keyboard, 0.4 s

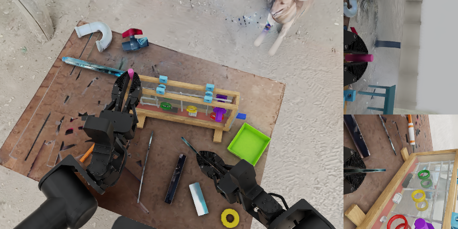R 86 807 213, -57 47 67, 76 -1 65, 5. L -103 635 372, 20 -1 98, 98 -7 -20, 13. Camera 845, 0 92 39, 100 0 0

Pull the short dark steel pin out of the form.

R> d1 f9 x5 L> x13
